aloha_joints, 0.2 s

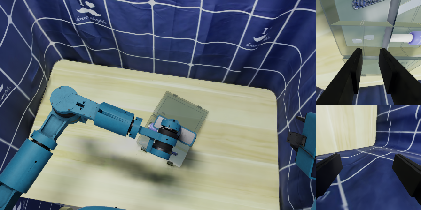R joints 79 108 64 116 -126 -38 35, 377 -395 362, 56 0 -83, 83 -1 56, 72. L joints -1 109 10 -81 -78 77 97, 411 -68 83, 24 -9 -97, 34 94 -1, 22. Camera 70 -46 1138, 39 6 -92, 15 -99 0
[-0.026, 1.911, 0.182, -1.417, -1.369, 1.346, 1.685, 0.31, 1.380, 1.877, 1.125, 2.030, -2.197, -0.666, 0.619, 1.00]

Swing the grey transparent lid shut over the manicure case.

[-0.050, 1.912, 0.159, -1.418, -1.388, 1.362, 1.692, 0.31, 1.380, 1.877, 1.125, 2.030, -2.197, -0.666, 0.619, 1.00]
